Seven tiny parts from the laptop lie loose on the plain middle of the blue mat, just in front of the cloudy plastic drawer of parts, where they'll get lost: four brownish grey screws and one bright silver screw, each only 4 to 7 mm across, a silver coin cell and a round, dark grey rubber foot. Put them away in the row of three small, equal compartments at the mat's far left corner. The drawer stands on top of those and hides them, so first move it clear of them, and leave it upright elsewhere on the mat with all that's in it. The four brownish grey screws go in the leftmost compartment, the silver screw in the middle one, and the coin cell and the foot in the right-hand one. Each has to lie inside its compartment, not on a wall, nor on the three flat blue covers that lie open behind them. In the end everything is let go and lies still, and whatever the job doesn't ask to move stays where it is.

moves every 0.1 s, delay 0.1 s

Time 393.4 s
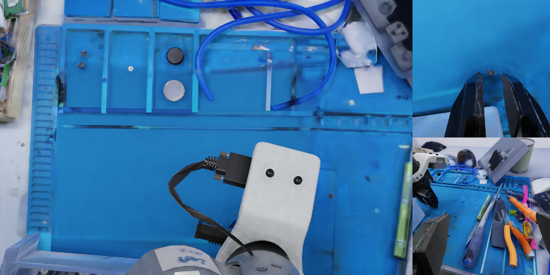C589 R553590204476528593597504524080e542565121 L510622229503599513597500475017e477570198

L499502502
L498502501
L498502500
L498502500
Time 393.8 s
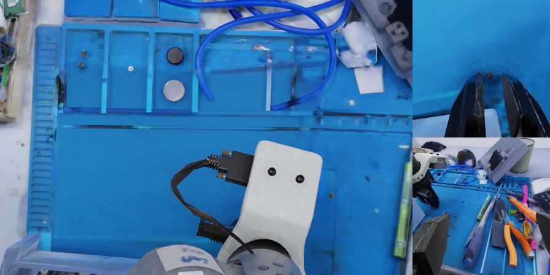C589 R553590204476528593597504524080e542565121 L510622230504599513597500474017e477570198

L498501500
L498502500
L498502500
L498501500499499500483
L498501500499499501483
L496501500499500501494
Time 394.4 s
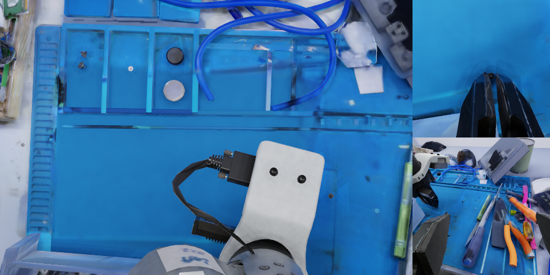C589 R553590204476528593597504524080e542565121 L511622230505599513597499475005e477570198

L496501500
L497501500
L498501500
L498501500
L498501500
L498501500
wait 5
L495491505501499501497
L493481510502499500497
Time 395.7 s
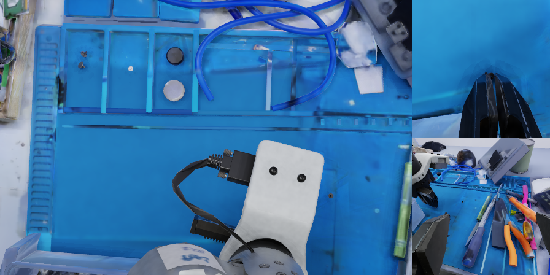C589 R553590204476528593597504524080e542565121 L510622230504599513597500475004e476569198

L486480518506498498497
L484484524510499495497
L480489526511498495497
L478493526512499495497
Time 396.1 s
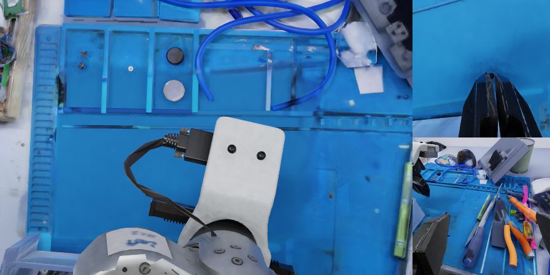C589 R553590204476528593597504524080e542565121 L501618236501598520598503478004e472570199

L477494527512499496497
L477494526512499496497
L478493527512498496497
L477493528513498496497
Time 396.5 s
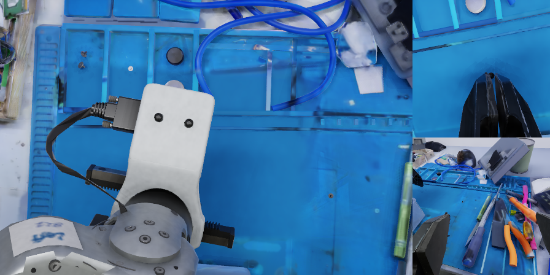C589 R553590204476528593597504524080e542565121 L491617245504595532598502482004e463570200

L477493528513498497497
L477494528513498497497
L476494528512498496497
L478494526511499496497
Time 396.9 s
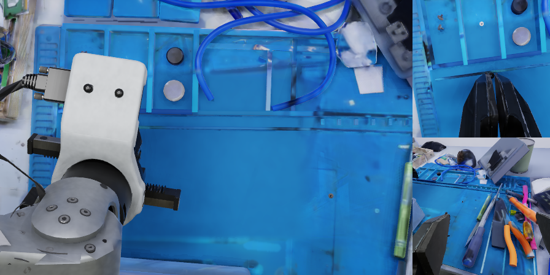C589 R553590204476528593597504524080e542565121 L481617254505590544599502485004e456569199

L486494519509499497497
L490498516507499498497
L491501515506499498497
L489503515506499499497
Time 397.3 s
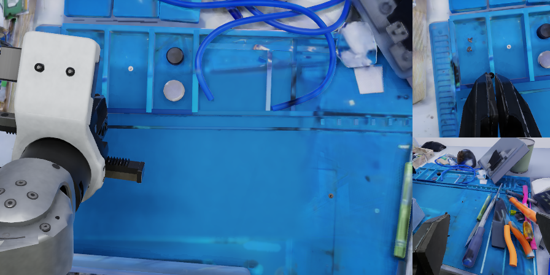C589 R553590204476528593597504524080e542565121 L475617259506585552599501487004e452568199

L491500515506499499497
L494499513505499498497
L497500510504500499497
L499500509503500499497
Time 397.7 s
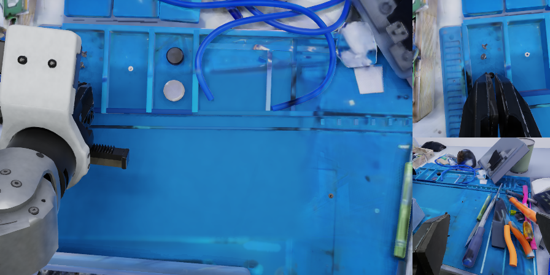C589 R553590204476528593597504524080e542565121 L472620262506584555599500488004e452568199

L501501508
L503502507
L503500506
L503498505502501499514
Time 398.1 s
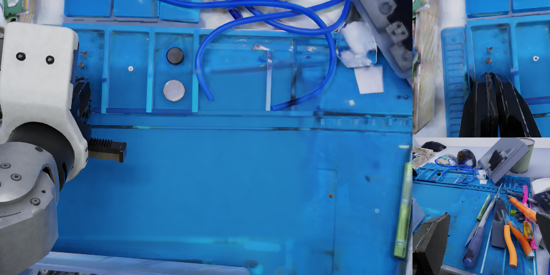C589 R553590204476528593597504524080e542565121 L471622263506583556599500489004e453567200

L502498503501501499510
L503498502501501499506
L503497502
L503497502
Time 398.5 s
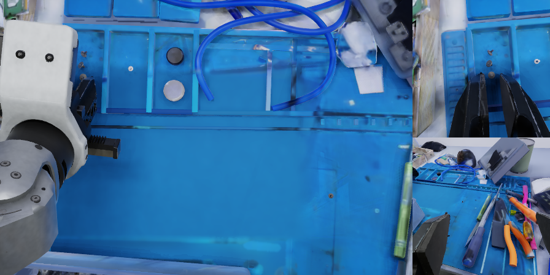C589 R553590204476528593597504524080e542565121 L471622264506582556599500489013e453567200

L503497502
L502497502
L502497502
L501498502
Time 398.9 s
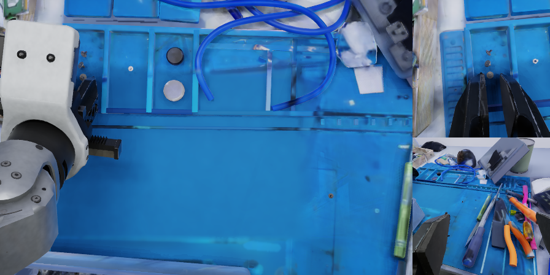C589 R553590204476528593597504524080e542565121 L472622264507582556599500488013e453567200

L501498502
L500498502
hold
hold
hold
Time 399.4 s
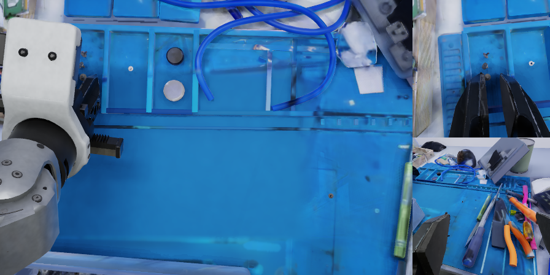C589 R553590204476528593597504524080e542565121 L472621264507582557599500488013e453567200

hold
L501487498
L503474495
L519477488498505500500
L533490482496509500500
L539499479496511500500
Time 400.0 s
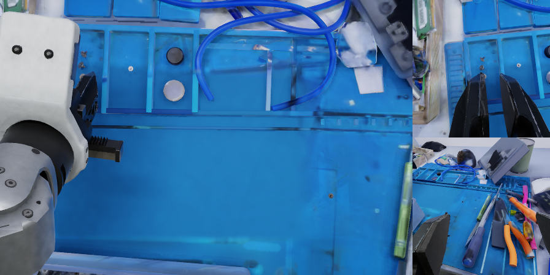C589 R553590204476528593597504524080e542565121 L475614263507582557599502485013e452567200

L541502479496511500500
L540504479496511501500
L541505479496511501500
L526502486497508501500
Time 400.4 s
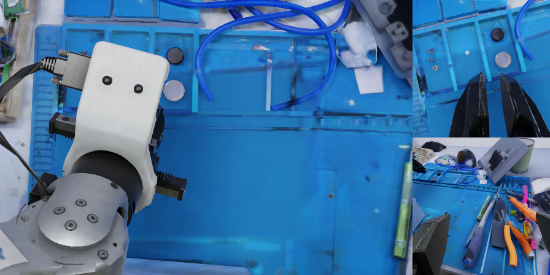C589 R553590204476528593597504524080e542565121 L489614257514584553596501473013e456569200

L527501486498508500500
L532502484497509500500
L540503481497511500500
L527502486497508501500
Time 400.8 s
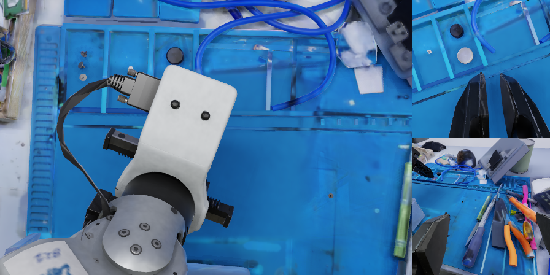C589 R553590204476528593597504524080e542565121 L499614252518585550593501464013e461569200

L525504485497507502506
L530504484497509502506
L539504480496511501500
L525504486497508501500
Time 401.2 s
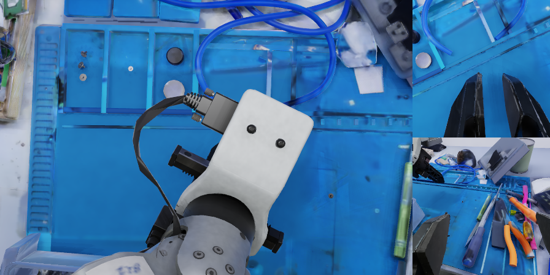C589 R553590204476528593597504524080e542565121 L510615248522586546589501454018e467569201

L523505486497507501500
L524504486498507501500
L526504486498508501500
L522504488498507501500
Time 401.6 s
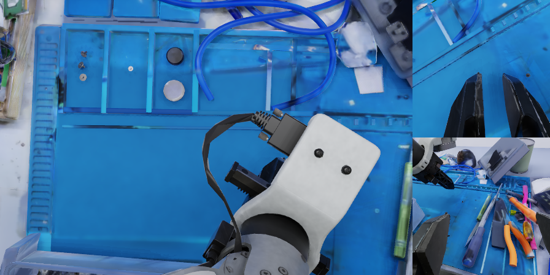C589 R553590204476528593597504524080e542565121 L519615243526588541585500447018e473567201

L517504490498505502500
L512506491499504501500
L508509491
L505509492
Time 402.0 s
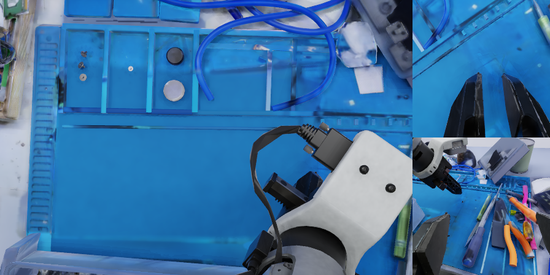C589 R553590204476528593597504524080e542565121 L525616241527588538581500442018e477566201

L505510491499502501500
L505509491
L506509491
L505508492499502500500
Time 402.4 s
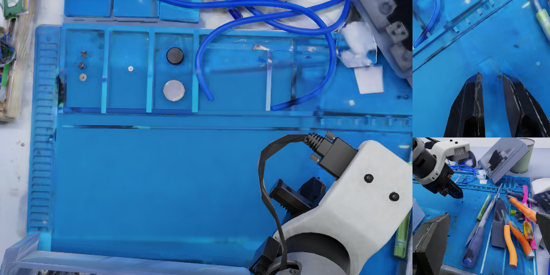C589 R553590204476528593597504524080e542565121 L526618239527588538581501441018e478567200

L504507493
L502505494
L502504495
L502503495
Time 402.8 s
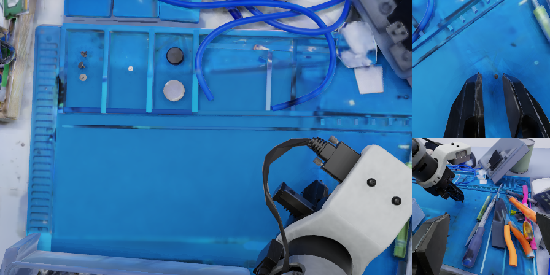C589 R553590204476528593597504524080e542565121 L526619239527588538580501441018e479567200

L502503495
L502503495
L502502496
L502501497
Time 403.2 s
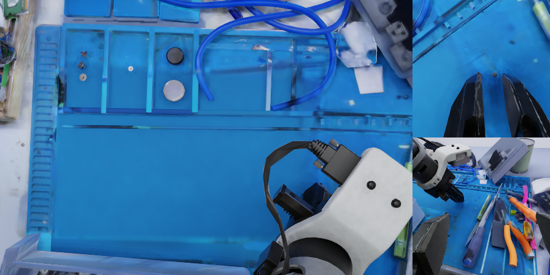C589 R553590204476528593597504524080e542565121 L526620238527589537580501440018e479567200

L501500498
hold
hold
L500504500499500500496
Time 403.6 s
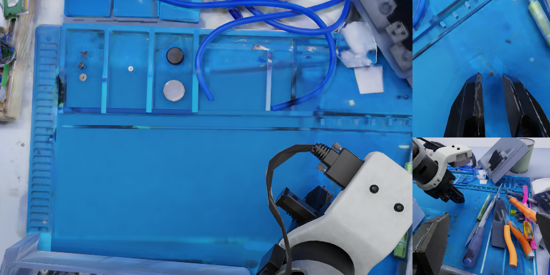C589 R553590204476528593597504524080e542565121 L527620237528589537580500440018e479567199

L500506501
L500505502
L500503504
L500503503
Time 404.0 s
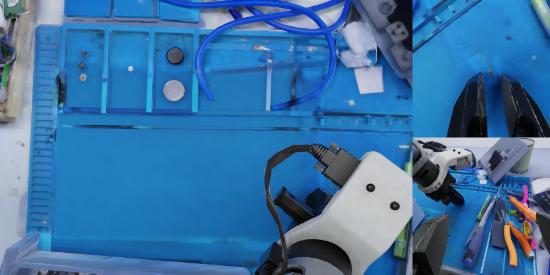C589 R553590204476528593597504524080e542565121 L527622237528589536580499440015e479567199

L499502502
L498502501
L497502501
L497502501
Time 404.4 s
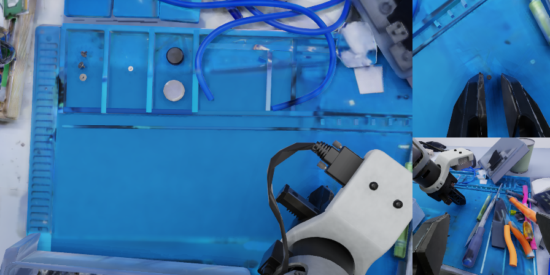C589 R553590204476528593597504524080e542565121 L528622237529589536580499440015e480567199

L497502501
L497502501
L497502500
L497502500
L497502500500500501485
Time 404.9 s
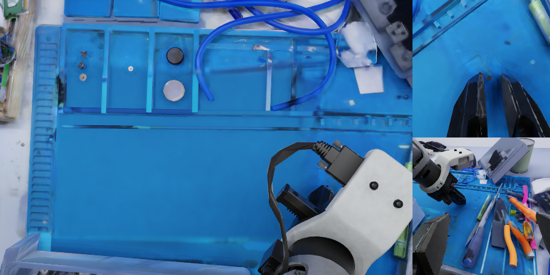C589 R553590204476528593597504524080e542565121 L528622237529589536580499440015e480567199

L498502500500500501485
L497502501
L497502500
L496502501
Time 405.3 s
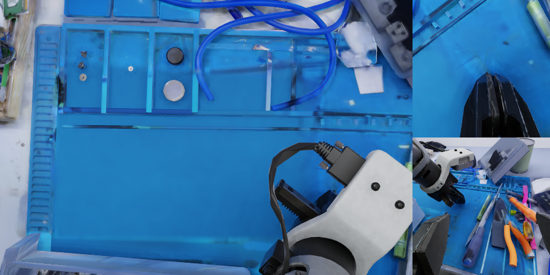C589 R553590204476528593597504524080e542565121 L528622237529588536579499439003e480567199

L497502500
L497502500
L497502500
L497502500
L497502500
L497502500
L497502500
L497502500
L497502500
L493492504500498501498
L490482508
L481481511500494499498
L476485513501492496498
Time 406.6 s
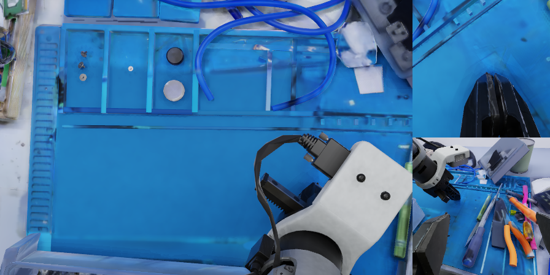C589 R553590204476528593597504524080e542565121 L524620239525589538581502441003e477567200

L473489514502491496498
L470491515502491497498
L472491514502491496498
L471492514503491496498
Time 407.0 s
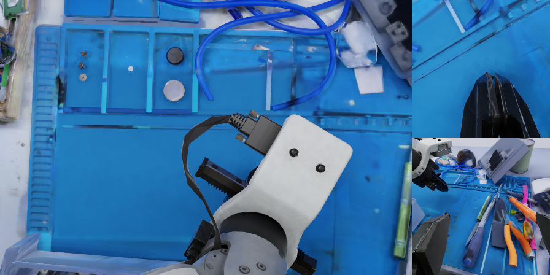C589 R553590204476528593597504524080e542565121 L512618244521588542587503451003e469569200

L470492515503490496498
L470491516503490496498
L470491517503490496498
L470492516503490496498
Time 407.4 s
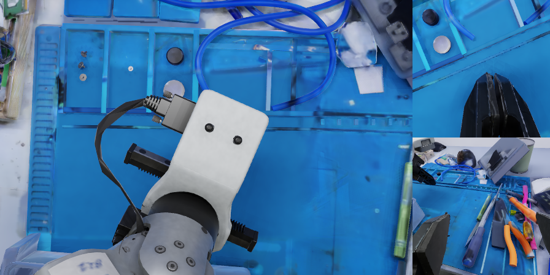C589 R553590204476528593597504524080e542565121 L499618249516587547592504461003e461570199

L469492517503490495498
L470492516503490495498
L469492517503490496498
L470492517503490496498
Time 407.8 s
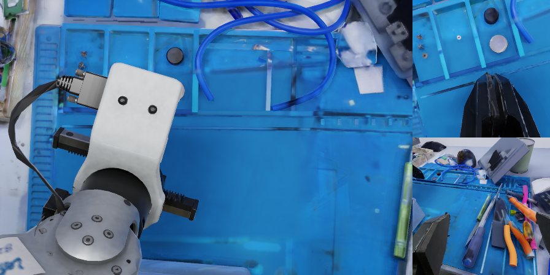C589 R553590204476528593597504524080e542565121 L486617254511586550596503473003e455569199

L471493516503490496498
L479494513503492497498
L483498512502494497498
L485501511502495498498
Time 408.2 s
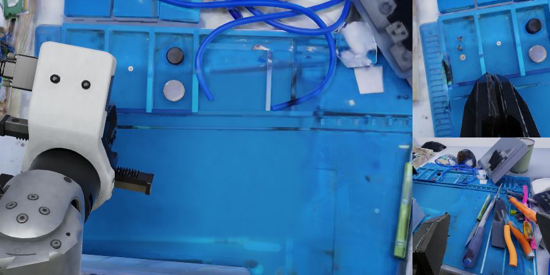C589 R553590204476528593597504524080e542565121 L478617258509585552598501482003e451568198

L484502511502495499498
L488500511503496499498
L490498510503497499498
L493499510503498499498
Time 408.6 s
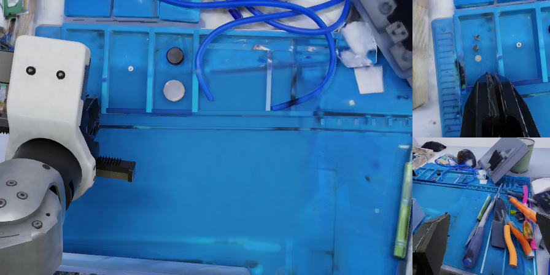C589 R553590204476528593597504524080e542565121 L473619259507585553599500487003e451568198

L496500509503499500498
L498501508
L500502507
L500500506
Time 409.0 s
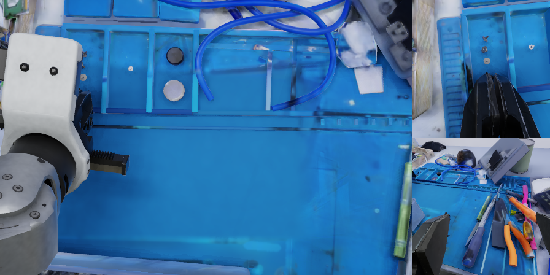C589 R553590204476528593597504524080e542565121 L472622261506584553599501488003e451568199

L500497505502499499514
L500497503501499499511
L500497503501499499507
L500497503
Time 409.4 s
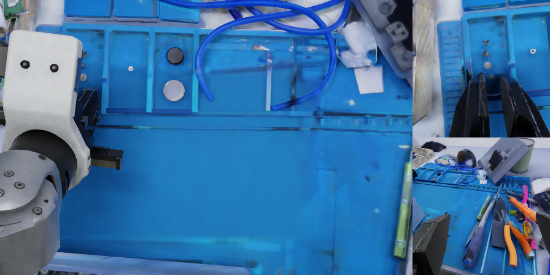C589 R553590204476528593597504524080e542565121 L472622262506584555599501488013e452568199

L500497503
L500497502
L500497502
L501498502
L501498501
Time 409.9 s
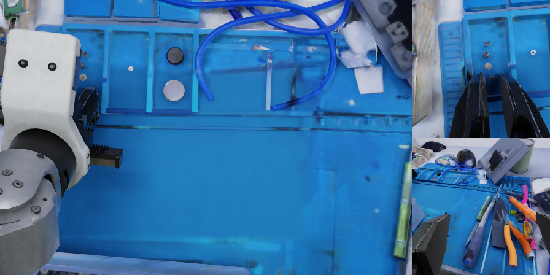C589 R553590204476528593597504524080e542565121 L472622262506584555599500489013e452568199

L501498501
L501498501
hold
hold
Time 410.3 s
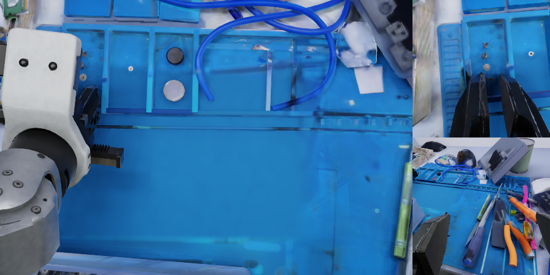C589 R553590204476528593597504524080e542565121 L472621262507583555599500488013e451568199

L500488499
L500477497
L514471487503499499517
L528471478506499498517
L527479481506499498519
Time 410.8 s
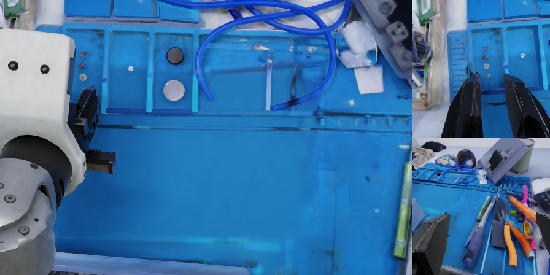C589 R553590204476528593597504524080e542565121 L473614260504582557599502490024e450568198

L518485489504499498512
L509493494502499499506
L508498493
L508498493501500499500
